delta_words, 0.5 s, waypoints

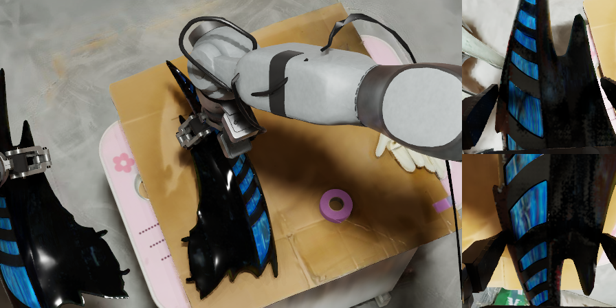R -34 1142 583, -13 98 15, -88 -4 -48, 85. L -322 986 458, -7 88 46, 98 -3 21, 91. Camera 1271, 0 90 43, 100 0 0

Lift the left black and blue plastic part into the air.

R left 16 down 38 away 14 tipaway 1 ccw 3 tipleft 1 close 11 L right 0 tipaway 0 close 11
